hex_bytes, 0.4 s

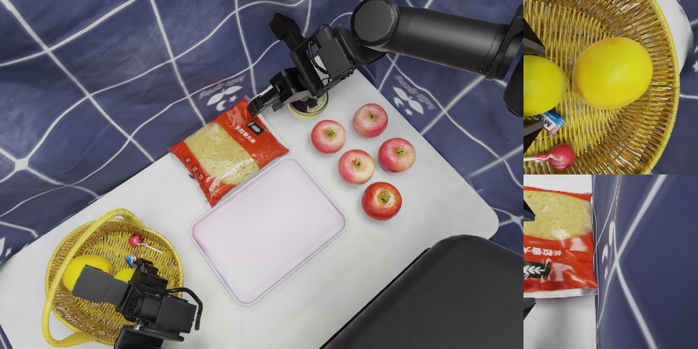R 3 742 399, -61 78 -13, 64 59 50, 71. L -267 792 28, -53 81 24, 36 -4 93, 64. Camera 832, 0 95 31, 100 0 0

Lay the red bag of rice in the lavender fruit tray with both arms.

80080080080080080057280185034D7F48037F742A
